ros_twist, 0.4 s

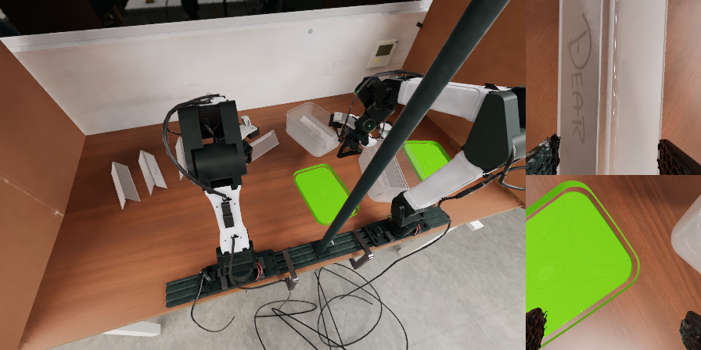R 275 -169 142, 15 38 -91, 85 -52 -7, 82. L 356 163 103, 10 -38 -92, -88 -46 9, 57. Camera -168 234 667, 59 -16 -79, -26 -96 0

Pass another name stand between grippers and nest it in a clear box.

right_twist: {linear: {x: 0.058, y: 0.068, z: -0.003}, angular: {x: 0.07, y: -0.10, z: 0.60}}
right_gripper: {position: 0.082}
left_twist: {linear: {x: -0.056, y: -0.067, z: 0.021}, angular: {x: -0.02, y: -0.01, z: -0.53}}
left_gripper: {position: 0.053}
